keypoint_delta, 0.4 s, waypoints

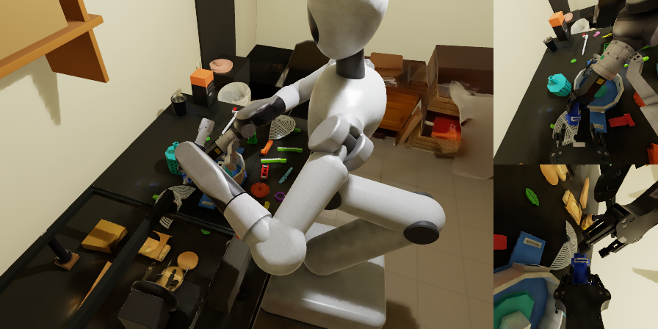R -207 856 857, -77 48 -42, -52 -85 -1, 33. L -195 813 798, -15 80 58, 94 29 -16, 61. Camera 976, 0 69 72, 100 0 0

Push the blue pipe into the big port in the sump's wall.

R499497500482469498517526499 L455517544538510455544541471
